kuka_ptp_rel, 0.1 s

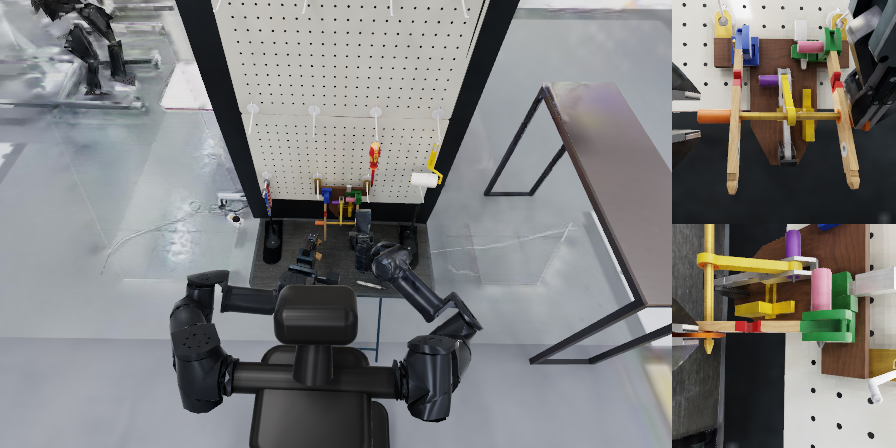R joints -30 -29 41 -104 -72 39 -58, 565 -111 261, 81 3 -58, 3 -100 -1, 4. L joints -51 29 -98 -105 -5 68 39, 538 49 258, 98 -20 0, 1 2 -100, 23. Camera -149 -43 1369, 55 1 -83, 3 -100 1

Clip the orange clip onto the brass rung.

R: PTP_REL {A1 -0.09, A2 0.06, A3 0.01, A4 0.10, A5 0.00, A6 0.06, A7 0.06}
R: GRIP(0.0)
L: GRIP(22.2)
